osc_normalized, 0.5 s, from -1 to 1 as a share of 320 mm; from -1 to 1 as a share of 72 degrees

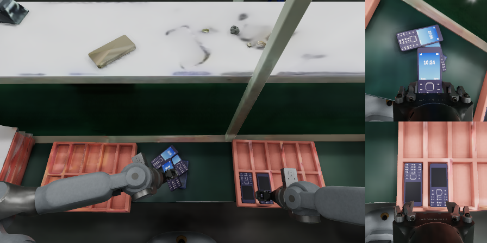R 299 -336 109, 19 -1 -98, -4 -100 0, 71. L 374 44 102, 25 -32 -92, 35 -85 39, 54. Camera 155 3 1024, 47 -1 -88, -1 -100 1

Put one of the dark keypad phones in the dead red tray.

[0.000, 0.000, 0.000, 0.000, 0.000, 0.000, -0.39, 0.002, 0.002, 0.009, 0.000, -0.002, -0.001, 0.73]
